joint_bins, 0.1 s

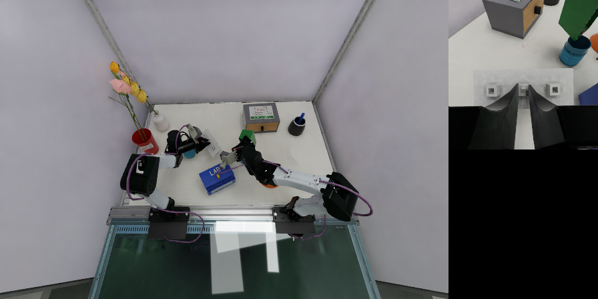R joints 56 74 41 15 34 -83, 310 -71 227, 91 33 -26, -22 -14 -96, 3. L joints -10 93 33 44 47 12, 359 120 126, 51 -84 -18, -85 -52 0, 16. Camera -170 0 962, 50 3 -87, 0 -100 -3

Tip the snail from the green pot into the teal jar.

130 128 125 134 130 125 0 128 128 128 128 128 128 0
